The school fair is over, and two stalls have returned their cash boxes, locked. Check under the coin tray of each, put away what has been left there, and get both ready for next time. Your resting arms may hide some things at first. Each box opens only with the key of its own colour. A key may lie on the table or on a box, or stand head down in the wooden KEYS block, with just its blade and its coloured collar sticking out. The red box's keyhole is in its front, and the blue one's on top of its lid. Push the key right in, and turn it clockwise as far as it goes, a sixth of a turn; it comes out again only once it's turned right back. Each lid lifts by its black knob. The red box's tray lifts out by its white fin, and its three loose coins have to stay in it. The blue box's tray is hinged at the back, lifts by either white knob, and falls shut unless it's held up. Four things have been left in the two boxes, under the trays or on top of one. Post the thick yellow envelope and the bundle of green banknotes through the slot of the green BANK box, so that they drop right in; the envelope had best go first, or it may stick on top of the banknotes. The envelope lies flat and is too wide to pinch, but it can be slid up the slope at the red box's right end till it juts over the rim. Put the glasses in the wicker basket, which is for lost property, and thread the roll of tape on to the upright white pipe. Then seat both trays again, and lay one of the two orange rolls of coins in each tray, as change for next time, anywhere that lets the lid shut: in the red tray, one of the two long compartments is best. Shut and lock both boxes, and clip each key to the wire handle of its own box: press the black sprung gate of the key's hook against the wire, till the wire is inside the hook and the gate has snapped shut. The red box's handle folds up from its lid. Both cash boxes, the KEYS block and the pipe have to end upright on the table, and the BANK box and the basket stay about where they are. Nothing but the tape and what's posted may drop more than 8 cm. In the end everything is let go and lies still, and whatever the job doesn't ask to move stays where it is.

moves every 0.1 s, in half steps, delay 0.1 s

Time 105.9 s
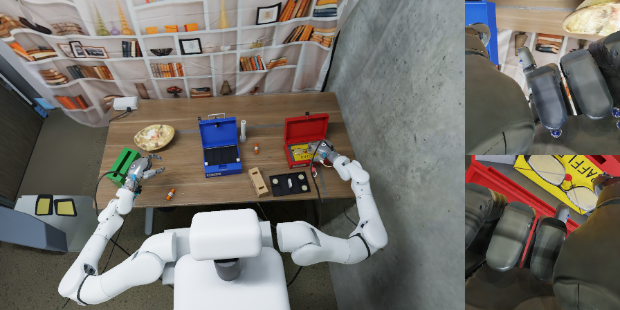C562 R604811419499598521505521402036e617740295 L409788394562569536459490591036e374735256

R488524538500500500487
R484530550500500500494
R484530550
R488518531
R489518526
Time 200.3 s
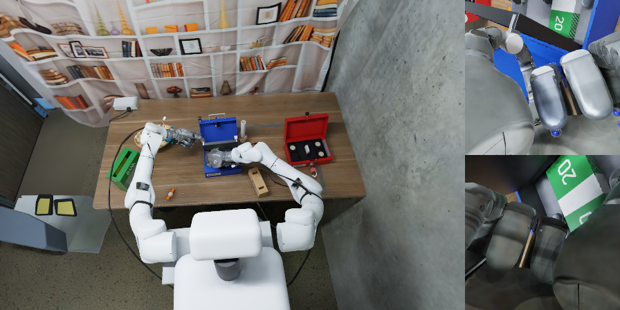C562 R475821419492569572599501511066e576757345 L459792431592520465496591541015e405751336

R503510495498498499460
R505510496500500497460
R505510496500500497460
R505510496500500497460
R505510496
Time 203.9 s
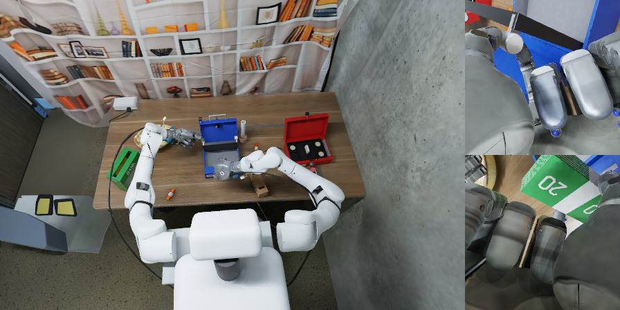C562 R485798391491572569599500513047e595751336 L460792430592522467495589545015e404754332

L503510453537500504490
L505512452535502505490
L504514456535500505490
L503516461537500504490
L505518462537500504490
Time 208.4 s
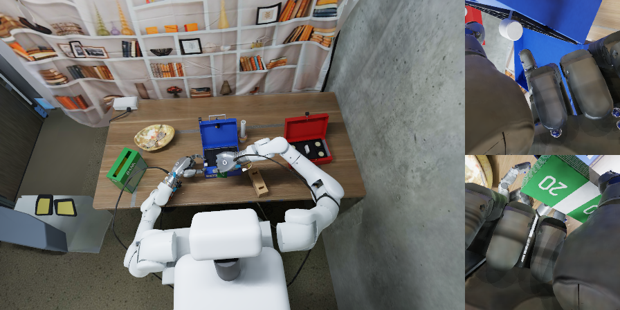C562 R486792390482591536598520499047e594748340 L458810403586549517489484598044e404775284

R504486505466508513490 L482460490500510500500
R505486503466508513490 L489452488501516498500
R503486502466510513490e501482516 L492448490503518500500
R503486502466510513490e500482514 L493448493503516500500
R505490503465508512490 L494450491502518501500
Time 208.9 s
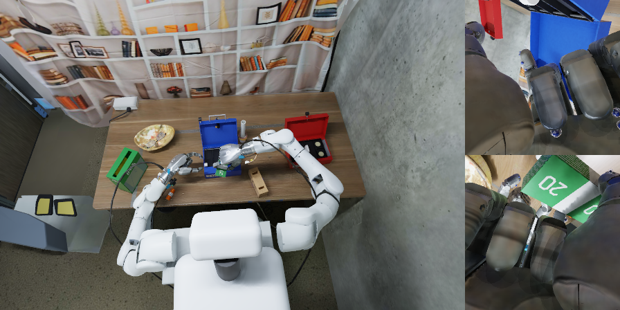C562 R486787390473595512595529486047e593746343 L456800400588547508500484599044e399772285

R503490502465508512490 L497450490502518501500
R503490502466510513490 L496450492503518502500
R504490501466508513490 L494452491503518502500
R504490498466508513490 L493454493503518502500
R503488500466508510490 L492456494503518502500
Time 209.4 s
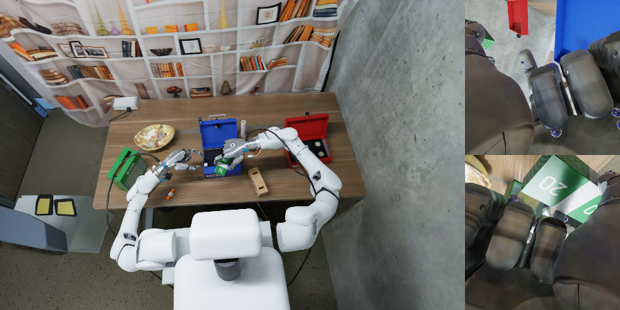C562 R486783390460591486589534469047e591744345 L456788397588548494516483597044e393767290

R503490500465508512490 L495458494505516503500
R503490500466508513490 L493456495507516505500
R502492497465508512490 L495456494507516505500
R502492497466508510490 L492456497507516505500
R502492497468508511490 L493458495507516505500
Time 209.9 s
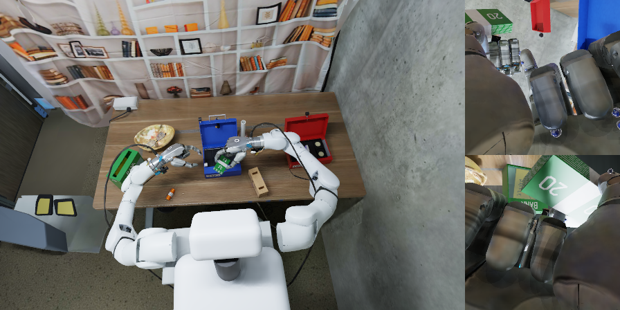C562 R486778389447575461581532451047e590745346 L455776394584550481533479592044e389762298

R502492497466508513490 L495458497508516506500
R502492497465508512490 L497458498508516506500
R503496495465508512490 L498458499508516506500
R503494492465508512490 L498460499510514507500
R503496492465506512490 L500460497510514507500
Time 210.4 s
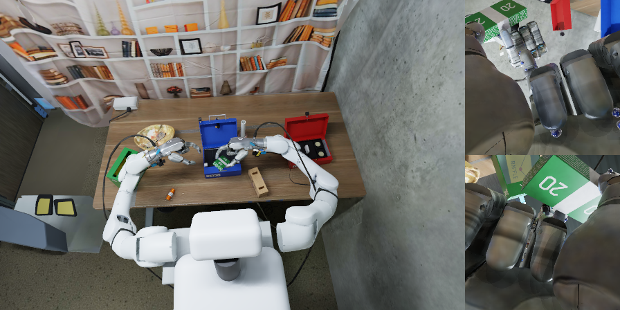C562 R487773390434553446573525436047e590747344 L455767392579556473547475585044e387758306

R500492490465506512490 L501458498510514507500
R499492492466506513490 L503460500510514507500
R499498492480504508490 L502474501507508505500
R499498492482504505490 L500478503507506505500
R501490496480504508490 L501478498507508505500
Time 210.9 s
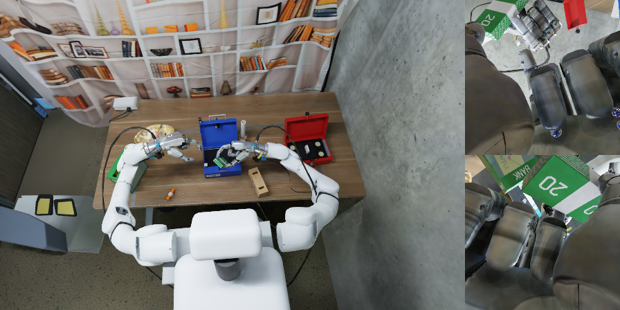C562 R487771389428533439567514427047e592750340 L456760391573561469556473578044e387754312

R499490494479504509490 L503472500508508503500
R497500493487502505490 L500482503505504503500
R499498494489502505490 L502486501503502502500
R501492498488504506490 L503484500503504502500
R500494497487504505490 L501484498505504503500
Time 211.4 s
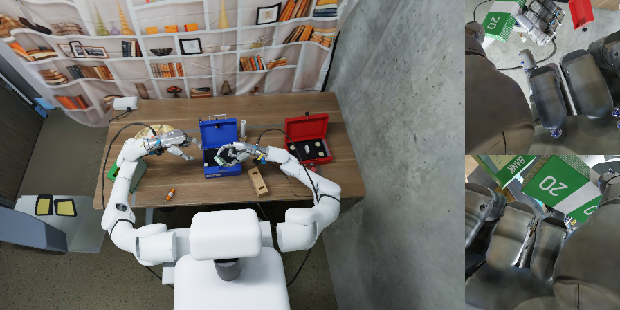C562 R487769389424521438565509424047e594751338 L457756391570564468560471575044e387752315

R498496496484502506490 L502480501505504503500
R498494496485502507490 L502482501505504503500
R499498494493502503490 L500488503
L499494502
hold
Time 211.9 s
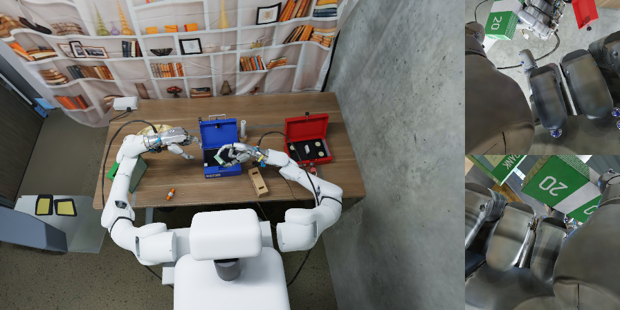C562 R487768388422513438563504422047e595751336 L458753391567567468563471572044e387751317

L497496500
L497496500
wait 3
L523500499500502500500
L547500496
L562498492500504497500
L561500489
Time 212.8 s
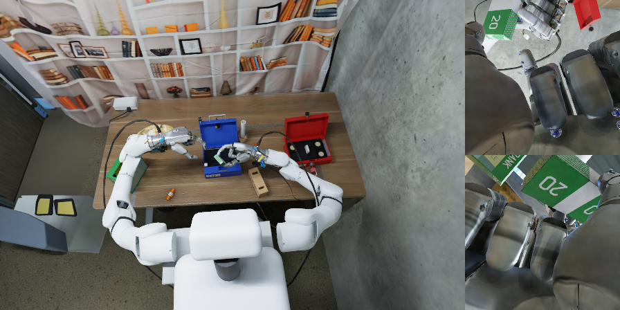C562 R487768388422513438562504422047e595751336 L464753390567567467564471571044e388752317

L557502491
L554504489500504497500
L547508489
L540514489
L523510492
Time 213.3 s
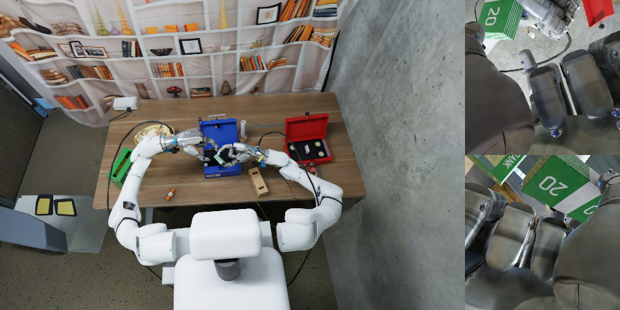C562 R487768388422513438562504422047e595751336 L476755388567566466565470570044e392756317

L519510491
L517512493
L517514493
L511508495
L510506497
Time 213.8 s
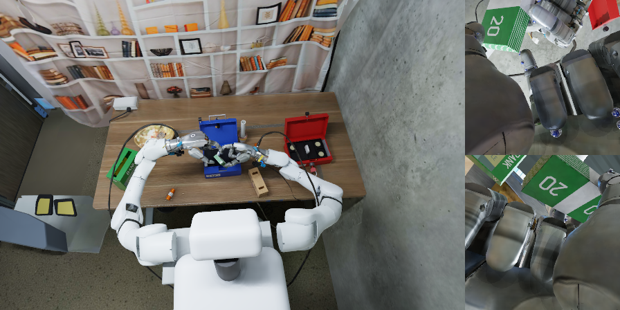C562 R487768388422513438562504422047e595751336 L480758387567566466565470570044e393758315

L511508495
L512510494
L512510494
L510508497
L506504499
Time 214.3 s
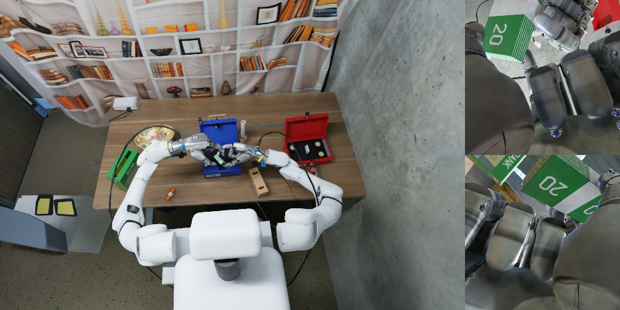C562 R487768388422513438562504422047e595751336 L482760385567566466565470569044e394760315

hold
hold
hold
L500500500500500500460
L500500500500500500460
L500500500500500500481
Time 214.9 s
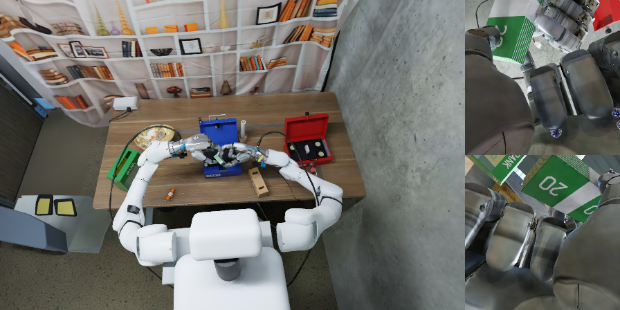C562 R487768388422513439562504422047e595751336 L482760385567566466565470570015e394760314

L500500500500500500488
L500500500500500500488
L500500500500500500488
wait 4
R500502500500498500522
R500502500500498500522
R500502500500500500520
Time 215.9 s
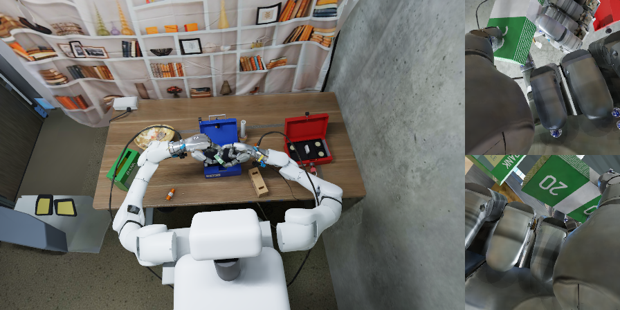C562 R487768388423512438563504422061e595751336 L483760385567566466565470570015e394760314

hold
hold
hold
hold
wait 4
R512498511500500500519 L482504485
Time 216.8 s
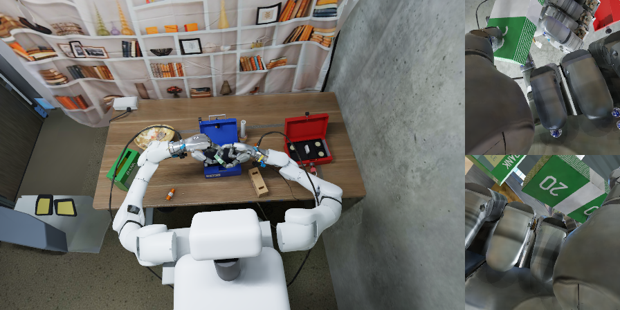C562 R487768388422512438563504422064e595751336 L483760385567566466565470570015e393760313

R527494521500500500519 L460506470
R534498529501502498510 L446512469496494495490
R534502529502502497500 L441516476490490490490
R532510527503504492500 L439520486482486485490
R529514528504506491500 L436520497479482481490
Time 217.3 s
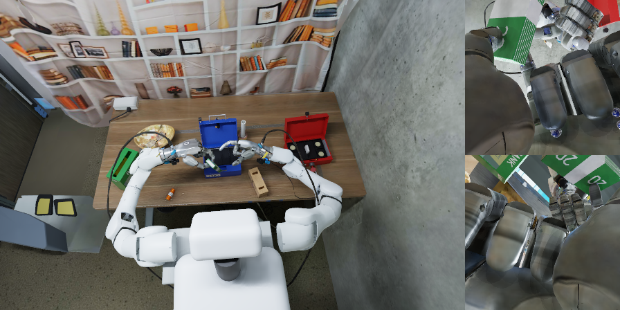C562 R494769393422514439562503422082e595750336 L471761380574558466559470575015e389760304

R528520527505508489500 L434522503479478481490
R527526524506510487500 L433520504478476482490
R526528526505510486500 L434516507477474484490
R526528526504510488500 L434516510477474484490
R526526526504510488500 L435514508478472487490
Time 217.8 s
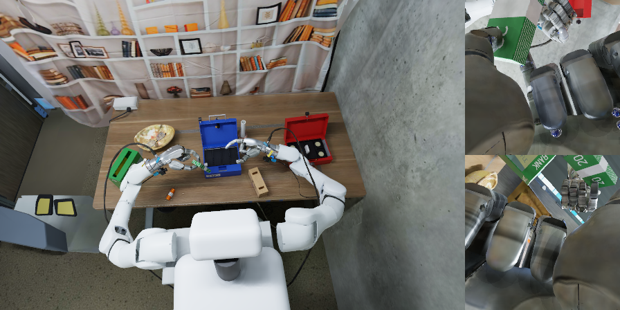C562 R500775399420525445557499418082e598748336 L455764382588539474537477590015e385759291

R527526524505510486500 L436514511478472487490
R527528524505510486500 L437508510478472489490
R524526524505510489500 L439508511480470491490e477470439
R526526526505510489500 L439506511480470493490
R526528526505510486500 L440508509482470495490
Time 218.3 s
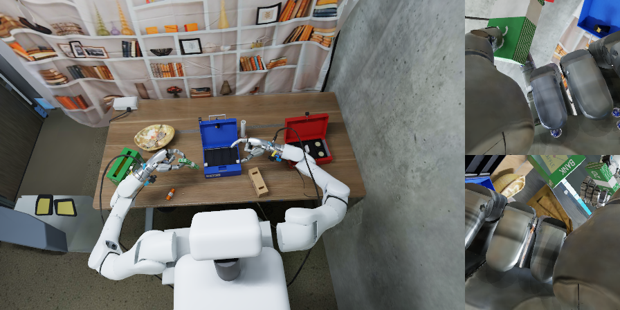C562 R506783404420536453550497413082e600746335 L439766387596526493510492599015e381754277

R526528526505512486500 L440504509481468496490
R526526523505510486500 L439502511481468496490
R524524522505510489500 L441500510483470500490
R524528522505510489500 L441500510484468501490
R526528523505510486500 L441496510484468501490
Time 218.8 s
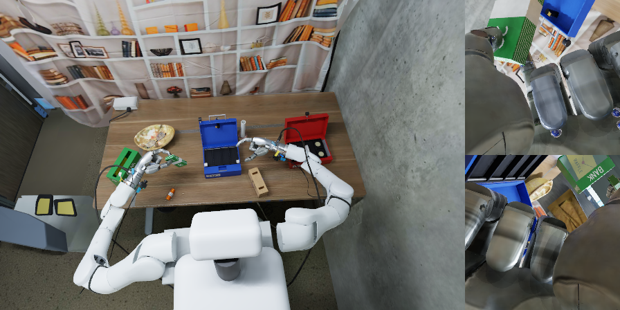C562 R512790410421547462541495409082e603744334 L423767391595524517481507598015e377745263

R527530524505510486500 L441496510484468501490
R524526524504510488500 L441494510485468504490
R524526522504510488500 L440494509485468507490
R527528521505510486500 L441490507487468508490
R524526522506508487500 L443490509487468508490
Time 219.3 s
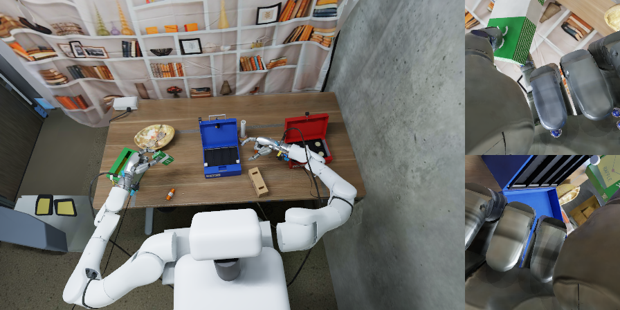C562 R519798415424558470533494406082e604742332 L407767394586532540453519586015e377738252

R524526522504508488500 L443490509486468510490
R526528523504510488500 L443488509486468512490e507490476
R526528523505510486500 L444486507488470514490e505494482
R522526521506510487500 L444484507488470514490
R522526521505510489500 L444486507488470516490
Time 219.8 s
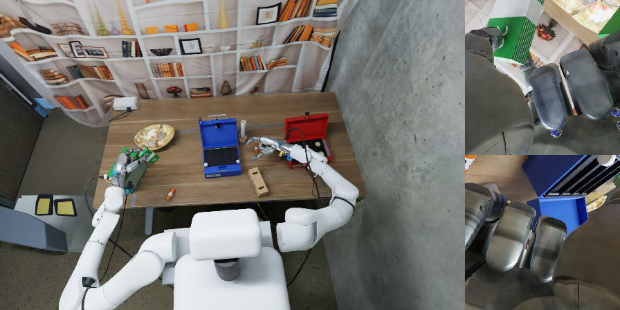C562 R525806421430568479524495403082e606741332 L391766397567546558428523565015e378735247

R524528522504510488500 L444486507487472518490
R524528522505508486500 L445486505487474518490
R524526522505508486500 L442484506488474521490
R524526522504510488500 L443484504489474522490e490504532
R524526522505510489500 L446482504489474522490e488508538
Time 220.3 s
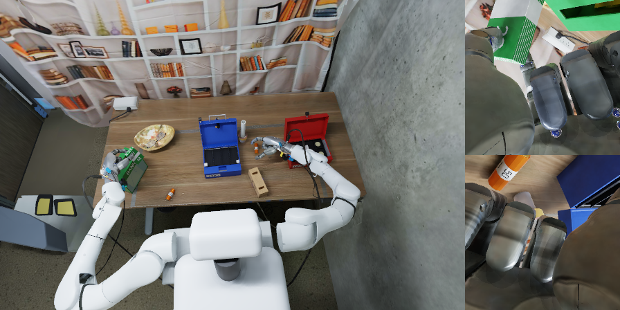C562 R531813426437576486516495401082e606741331 L375765397542563565411516542015e375732251

R522528521505508489500 L446484504489476522490
R521526519504508488500 L453484504491480520490
R514518515503506492500 L469488503492488514490
R512514511503506492500 L476496500495490511490
R514518512503506492500 L474500499495490511490
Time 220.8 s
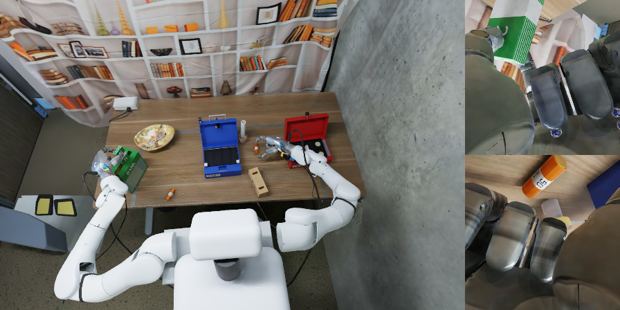C562 R536819431443582493509498400082e606741331 L364763397521573565403505526015e372732259

R513516509503504492500 L474502499495490511490
R508510506 L484500501497494508490
R505510506502504497500 L494508501
R505510506502504497500 L500514500
R507512505501502496500 L500516500e496488499
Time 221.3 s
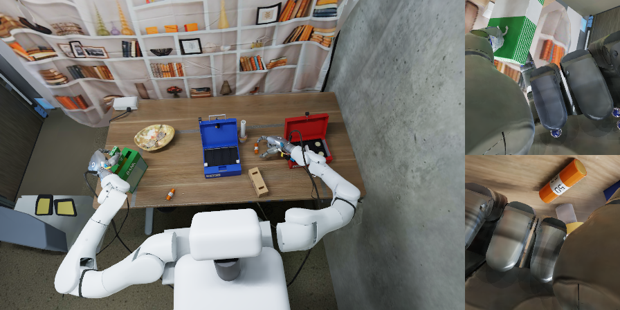C562 R539822433447585496505499400082e606741331 L360764397514575564402500521015e372732262

R507512505501502496500 L498516499e496486499
R508512506501504496500 L497514498
R507508507502504497500 L498512499
R502504501 L500508500
L500506500
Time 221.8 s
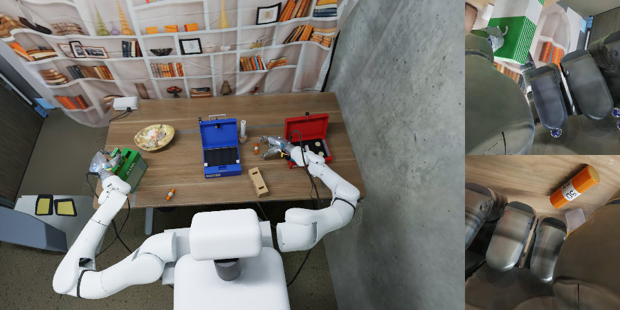C562 R540824434449586499503500400082e606742331 L360767396514575564402501521015e371731262

hold
hold
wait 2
R485506514 L497504500497500490490
R474512526500502500500 L493506500496500485490
R474508526 L486496502498500489490
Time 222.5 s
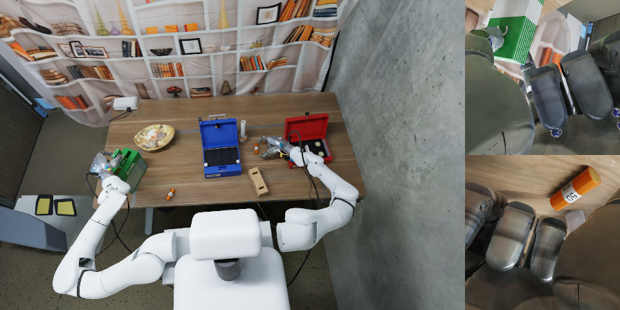C562 R538825435449586498503500400082e605742331 L360769396517576563402505521015e371731262

R487512518 L486494502499500487490
R495518511 L487500501499500484490
R493520507 L486500500498500486490
R497516505 L487500501498500489490
R498514503 L492498501499498492490
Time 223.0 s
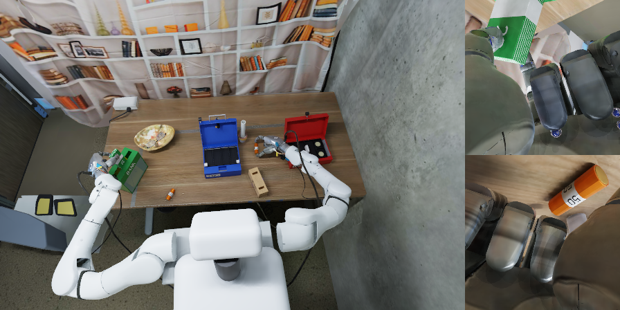C562 R535830438449586499502500400082e600746335 L357769397527575561404518522015e371730261

R498514503 L492498501499498492490
R496514502 L493496503500500493490
R497514500 L490496503500500493490
R500510500 L494498501e496488499
R500504500 L496498499e498488499
